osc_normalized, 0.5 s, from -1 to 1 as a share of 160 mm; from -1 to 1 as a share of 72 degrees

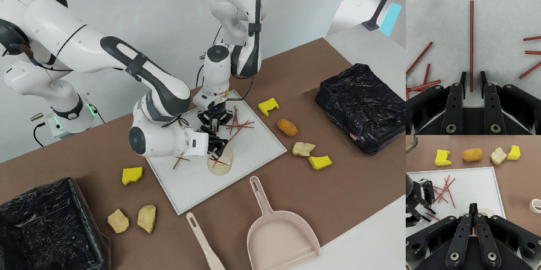R 523 45 143, 0 78 -63, 100 -1 -1, 2. L 390 86 18, 15 -8 -99, -46 -89 0, 23. Camera 906 -237 961, -46 24 -85, 46 89 0

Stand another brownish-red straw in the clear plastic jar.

[0.001, -0.001, -0.001, 0.000, 0.000, 0.000, 1.00, 0.001, -0.003, 0.001, 0.000, 0.000, 0.000, 0.49]
